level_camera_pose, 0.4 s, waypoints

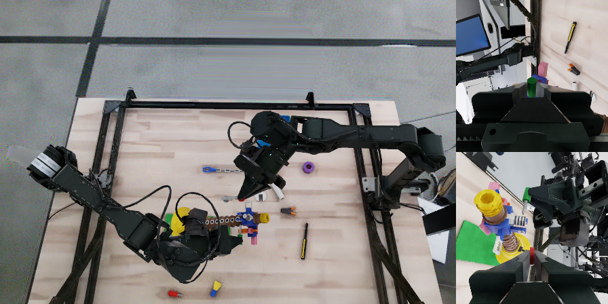R 37 769 232, -62 47 -63, -53 -84 -11, 5. L 20 793 127, 88 43 19, -44 90 1, 11. Camera 1045, 0 91 42, 100 0 0
R509692308438547437447416489005 L505698282588543519456590501011

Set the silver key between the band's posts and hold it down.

R509689303439544434446416494000 L505698282589542519457590501000
